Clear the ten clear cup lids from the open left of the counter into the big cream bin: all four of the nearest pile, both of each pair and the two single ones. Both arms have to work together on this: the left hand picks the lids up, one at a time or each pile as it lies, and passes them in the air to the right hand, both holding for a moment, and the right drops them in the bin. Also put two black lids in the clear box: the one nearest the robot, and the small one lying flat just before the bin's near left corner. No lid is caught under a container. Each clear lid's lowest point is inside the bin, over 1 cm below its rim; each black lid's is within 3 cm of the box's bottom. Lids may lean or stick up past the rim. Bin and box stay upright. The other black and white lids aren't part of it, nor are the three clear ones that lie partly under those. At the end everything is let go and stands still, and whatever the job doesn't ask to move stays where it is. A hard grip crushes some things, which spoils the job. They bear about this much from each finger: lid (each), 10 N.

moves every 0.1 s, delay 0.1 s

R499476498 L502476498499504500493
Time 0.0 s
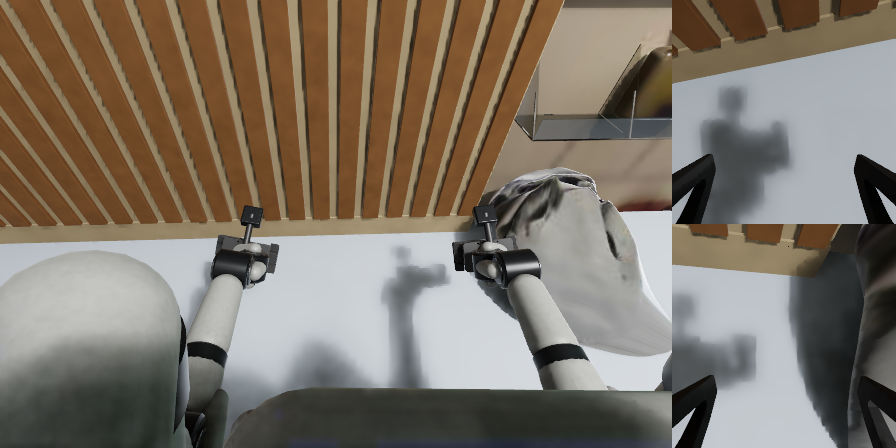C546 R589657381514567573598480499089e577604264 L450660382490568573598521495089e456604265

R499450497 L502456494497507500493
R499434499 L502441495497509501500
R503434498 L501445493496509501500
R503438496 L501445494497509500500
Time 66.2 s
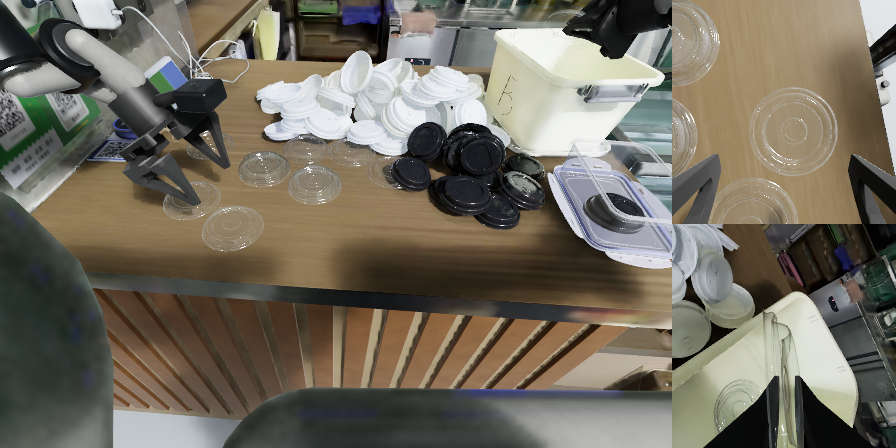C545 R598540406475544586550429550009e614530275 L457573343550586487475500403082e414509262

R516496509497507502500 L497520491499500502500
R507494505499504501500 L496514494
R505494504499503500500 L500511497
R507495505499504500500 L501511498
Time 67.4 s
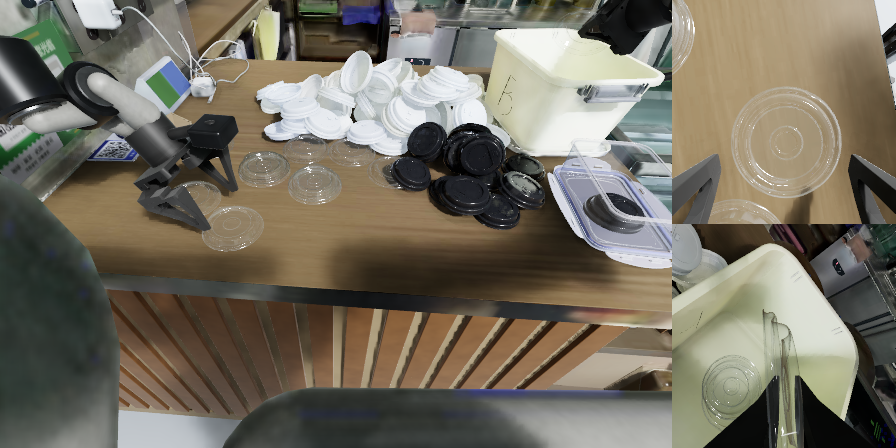C545 R608543411486551585560437548009e610530281 L458582340549586488475501403082e414511262

R500495500 L500505498
R499495501 L500504499
R499495501 L500502499
R499495500
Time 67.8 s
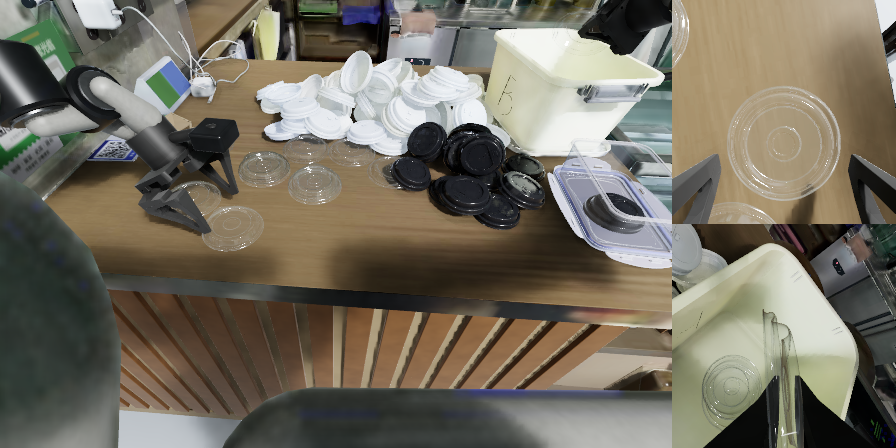C545 R608542411486551585561437548009e610530281 L458583340549586487475500403082e414511262

R499497500
R501498500
R500498500
R500498500
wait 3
R502507506498506505500 L504504499
R506515511495512509500 L508509498
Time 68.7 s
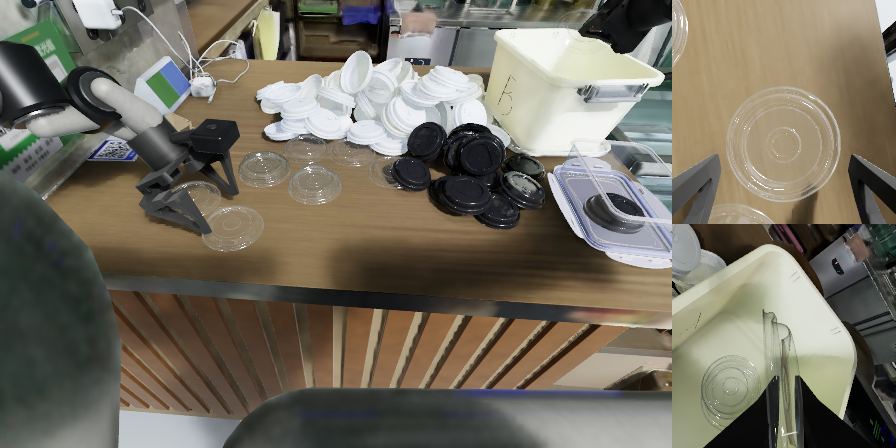C545 R608542411487551585562437547009e609531282 L458583340549586487475500403082e414511262

R505521514494514512500 L509512498
R505521514494514513500 L508511499
R505519515494514513500 L506508499500501500494
R504518515494514512500 L505507499500501500494
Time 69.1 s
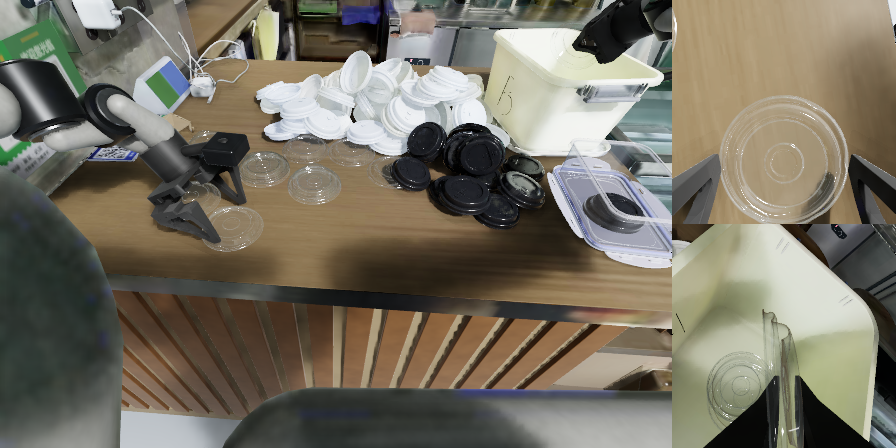C545 R612550416495557582579452538009e604533289 L461587339548587487475500403081e414512263

R500510509497508507539 L503503500501500500491
R497503504499503503539 L502501500500500500495
R499500501500501500526
R502499500500501500507
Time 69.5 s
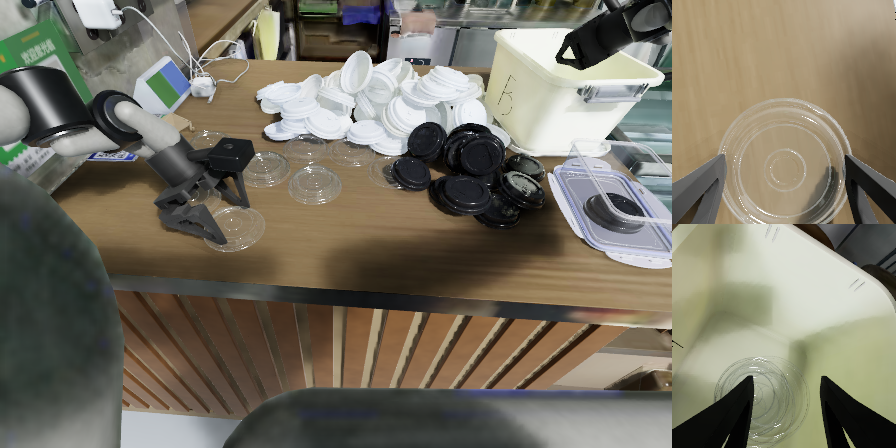C545 R611554419498560580586460532044e598534295 L462589339549587488474501403074e414513263

hold
L499500500500500500507
hold
R498490498 L500494500
R495481496 L500488499
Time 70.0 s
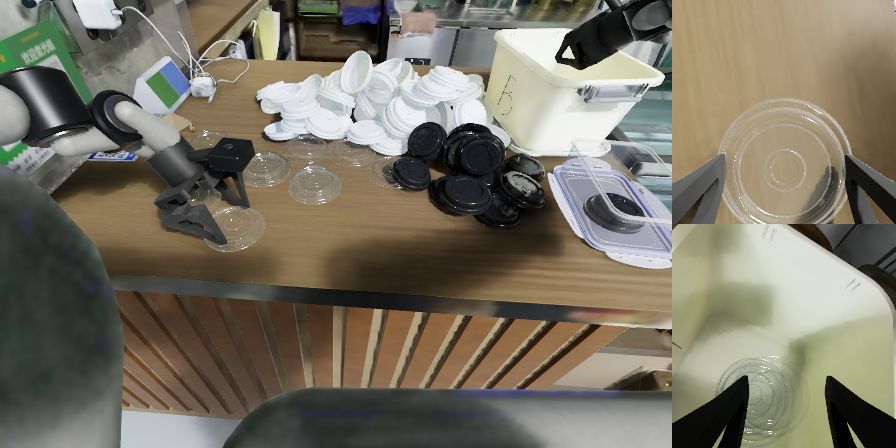C545 R612554419499560580586460531048e599533294 L462589339549587488475501403074e414513263

R487473494505493497500 L504477502499500499500
R480470492510486494500 L509467505499500497500
R479480487511483493500 L516465510500500497500
R481495483508484493500 L521468513500500497500
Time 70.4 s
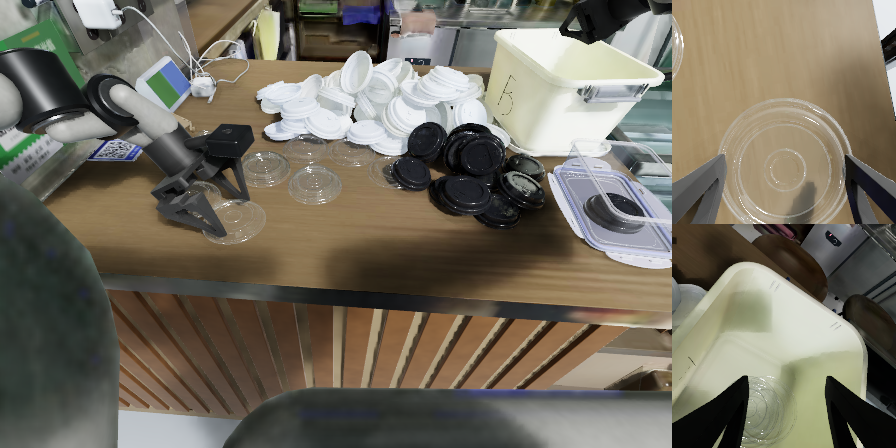C545 R605540417492551585580452536048e603531290 L464583339550585486476498403074e414512263

R479499482508485493500 L526474513500501496500
R476496481510484493500 L527476514500501496500
R475499480510484493500 L526477515499500497500
R477502479510485493500 L526478516499500497500
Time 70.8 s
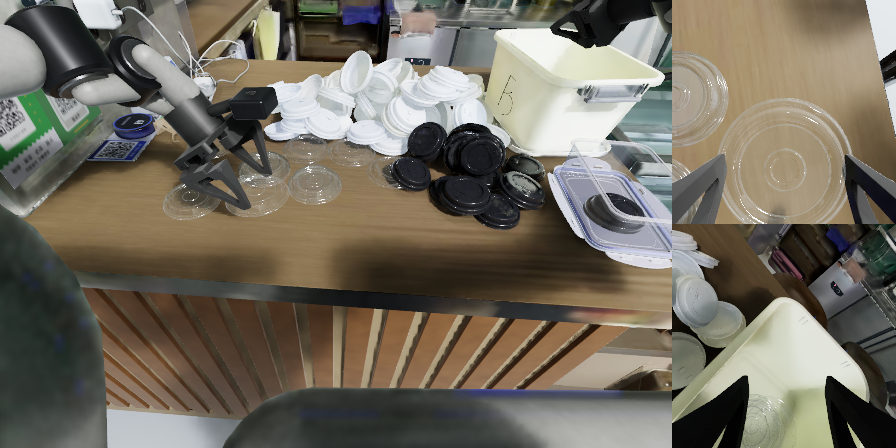C545 R596537410477541588565440546048e611533280 L473574343554583484476497403074e416512268

R476504479510484493500 L527479516500500496500
R474504479509484493500 L528480515500500496500
R476506479509484493500e509507485 L528481516500500496500
R474505479510484493500e508508487 L529480517500500496500
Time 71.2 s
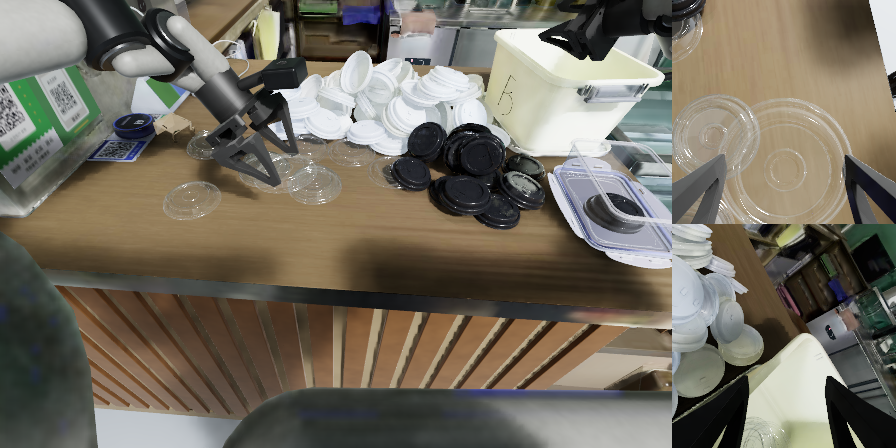C545 R586537402461532587548427548048e616534273 L484569349558580483477497403074e419513275

R474509478509484493500 L529481516499500496500
R473511478509484493500 L529482516499500496500e510508521
R474509478510484493500 L529482516499500496500e511509521
R473507478510484493500 L529484516499500496500
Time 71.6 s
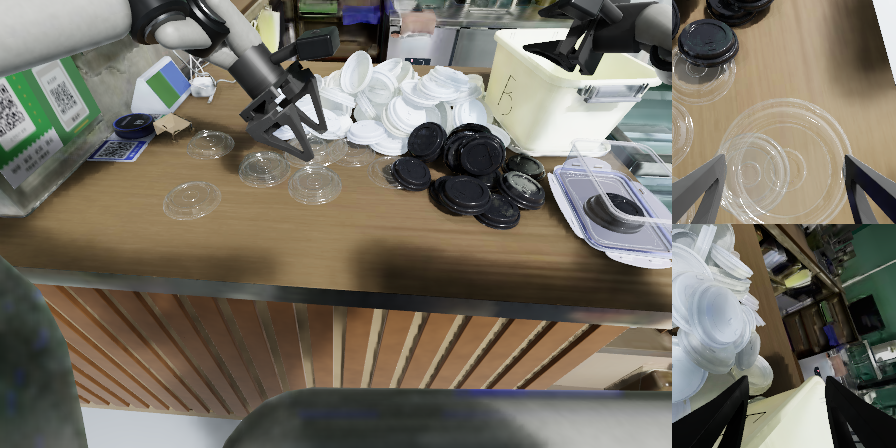C545 R576538394446524581530416546048e618537268 L495562355562577483477497403074e423515283

R472508478510483494500 L528490514498500497500
R472508478510483494500 L529488514499500496500
R474508479510484494500 L530485515499500496500
R473508479510484494500 L529485516499500496500
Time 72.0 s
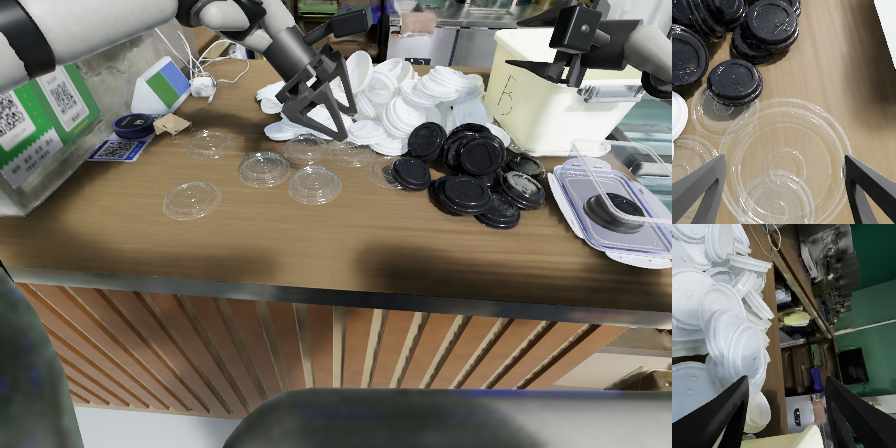C545 R565540386431520570511408537048e618539268 L506559361565574482478495403074e429518291

R473509480510484494500 L530486516499500496500
R474509481510484494500 L530485516500500496500
R474509482510484494500 L529485516500500497500
R473509482510483494500 L529485516499500497500
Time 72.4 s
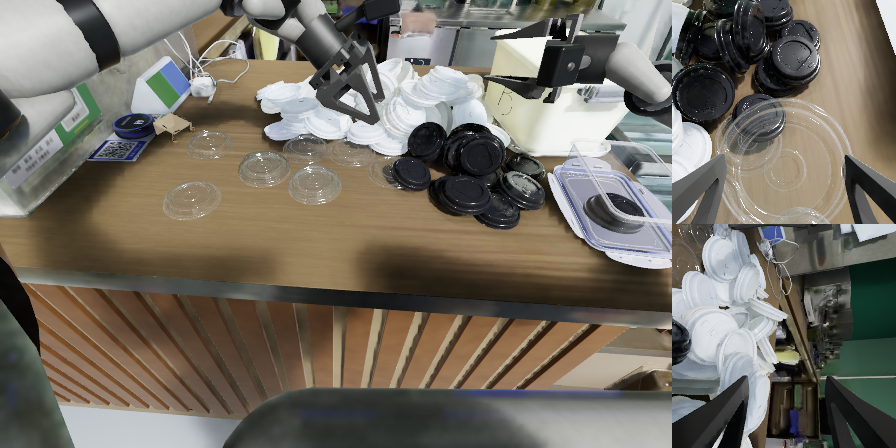C545 R555543378419518556495403524048e617545270 L517556367568570481479494402074e437520298

R472509484510483494500 L530484516499500496500
R469509487510484494500 L531484515499501496500
R468508494506490497500 L525487512500501496500
R471509500502496499500 L518489508500500497500
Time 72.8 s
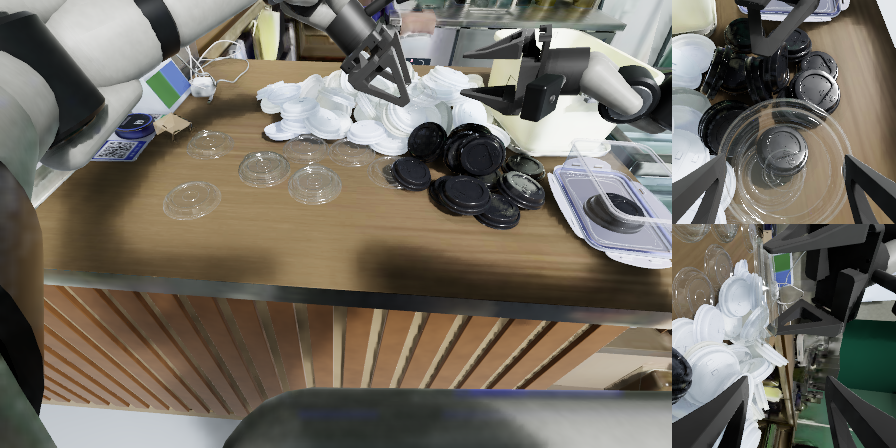C545 R544547373411519541484402509048e612551276 L528553373571567480479493402074e447522304

R476509502 L511491507500500497500
R485505500 L505493506
R486504499 L502493502
R487505501 L500495500
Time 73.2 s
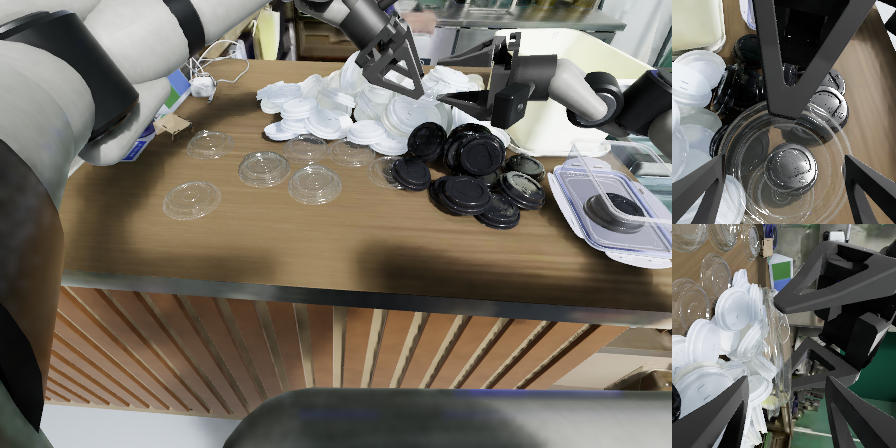C545 R537549375410518540483402507048e609555279 L532552375573565479479492402074e451522306

R485506501 L499494501
R488504500 L500495501
R490503501 L499495501
R491503501 L500495500
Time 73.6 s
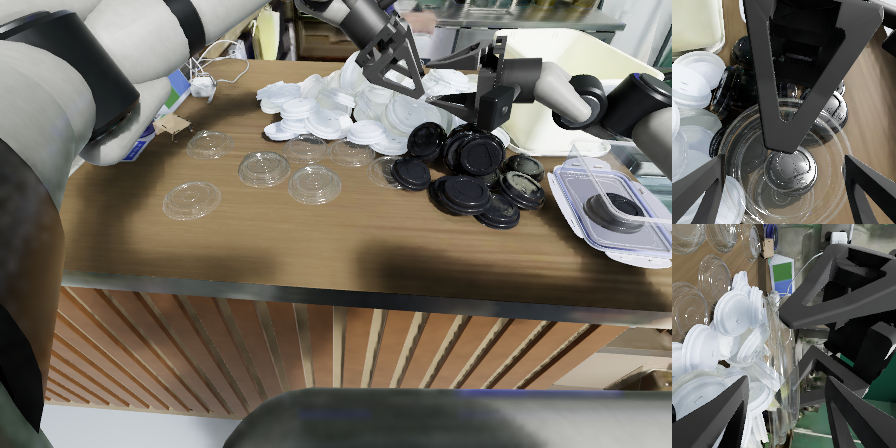C545 R534550376410518540483402507048e608557281 L532551375573565479479492402074e451522306

R490504501 L500496500
R491504501 L500497500
R494503500499499500482 L500498500
R497503500499499499482
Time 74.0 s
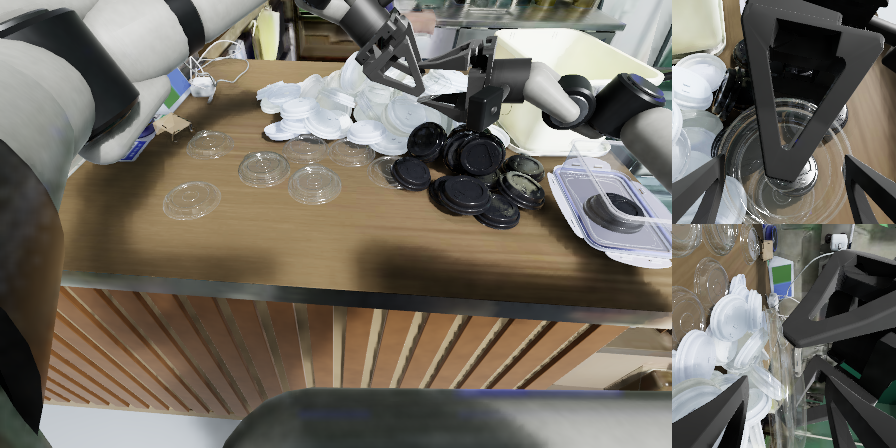C545 R531551376410518539483402507044e606558282 L532551375573565479479493402074e451522306

R498503500499500499475 Le501494499
R497502499499499500487 Le502493499
R497502499499499500488
R497503498
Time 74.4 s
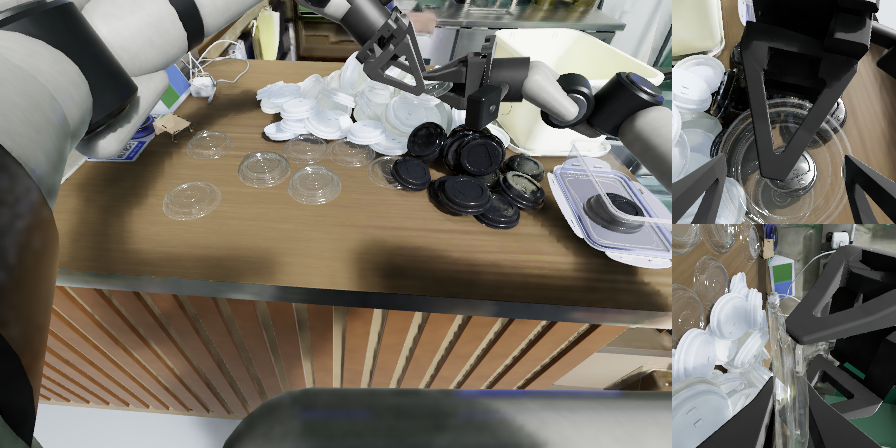C545 R530551377410519540483402507013e606558282 L533550375573565479478493403074e452521306

R498503498
R498503498
R499502499
L500498502
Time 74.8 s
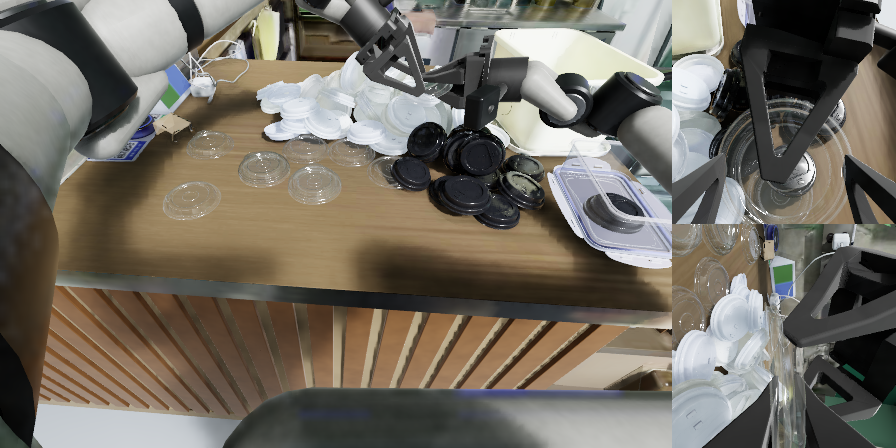C545 R530551377410519539483402508010e606558282 L532551375573565479478492403074e452521306

L500498501
L500498501
hold
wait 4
R499499499 L499499501500500500514
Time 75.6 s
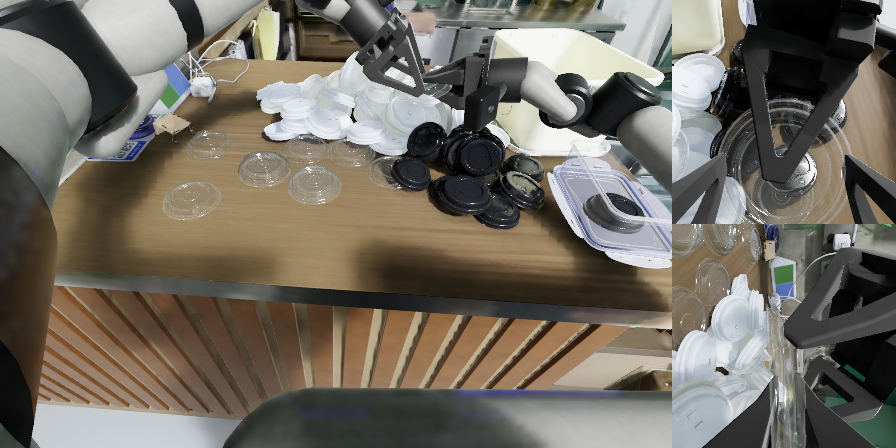C545 R530551377410519539482402508010e606558282 L532551375573565479479493403074e452520306

R499498499 L499498501500500500509
R508495502497506502500 L492499499500499502500
R517491505494512504500 L486500497500500503500
R527489508493515504500 L478503496500500504500
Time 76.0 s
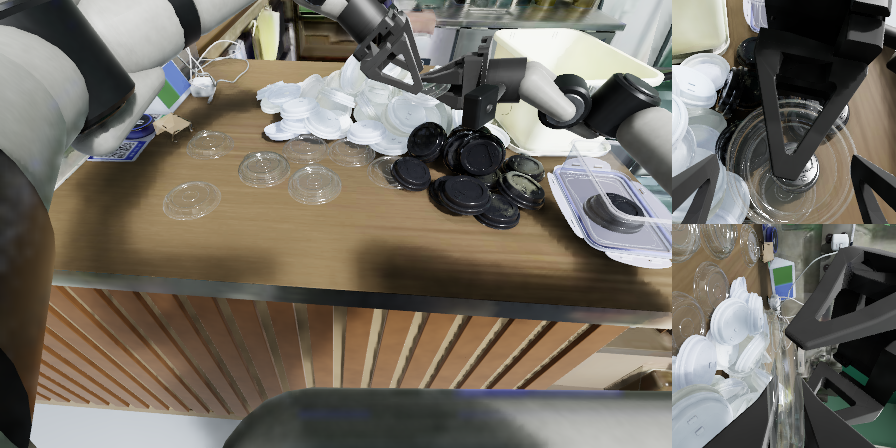C545 R530550376411519541484402511010e607557281 L531549376573565481480494402084e451520306

R535488512492516503500 L476508493499500505500
R536486514492516503500 L476511490499501505500
R535487515493515503500 L477510489499501505500
R535489516493515504500 L477510489499501504500
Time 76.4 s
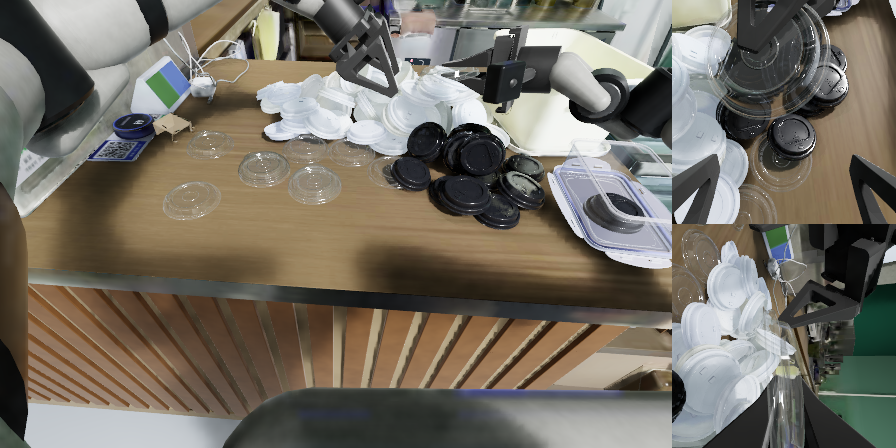C545 R542546380419520555493403524010e613552274 L521551376570570484483495402084e446518303

R535490517492515504500 L478511488498501504500
R534490517493515504500 L478512488499500504500
R534488517493515503500 L478514488499500504500
R534489517493515503500 L479514489499500504500
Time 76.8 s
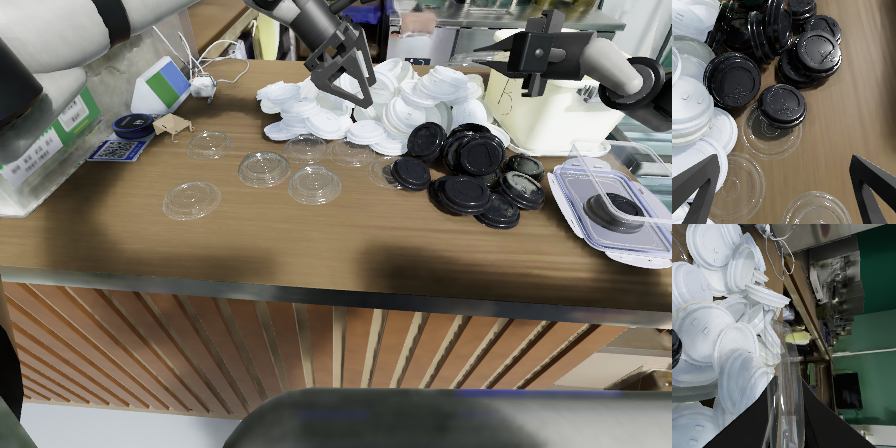C545 R554543386429522567504407535010e616547271 L513554373566573485484494401084e440517299

R534489518493515503500 L479515489499500504500
R534489518493515504500 L479516489499501504500
R534488519493515504500 L479515489499500504500
R538490520493516503500 L479516489499500504500
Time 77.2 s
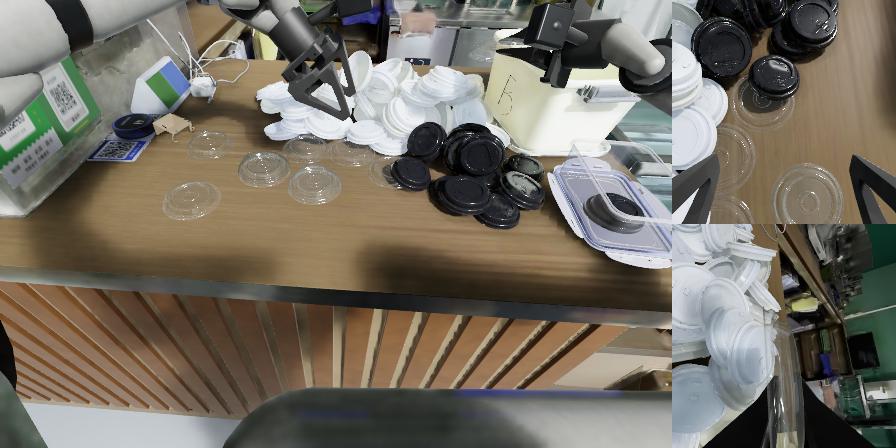C545 R565542391440527576517412544010e617543270 L504557371563576487486495401084e435516295

R537491519493516503500 L480518488499500504500
R535491519493515504500 L480519489499500504500
R535492519493515504500e496500508 L480520488498500504500
R534494519493515504500 L481521488498500504500
